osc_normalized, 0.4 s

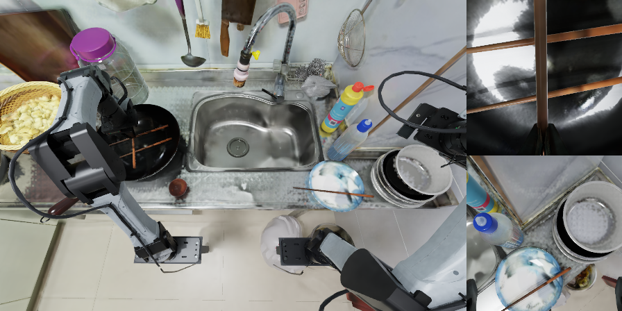R 217 -394 334, 45 -33 -83, -60 -80 0, 98. L 359 377 113, -2 0 -100, 26 -97 -1, 6. Camera 4 8 709, 42 2 -91, 1 -100 -2

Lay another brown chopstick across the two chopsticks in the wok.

[0.000, 0.000, 0.000, 0.000, 0.000, 0.000, -1.00, -0.029, 0.133, -0.154, 0.012, -0.006, 0.100, 1.00]
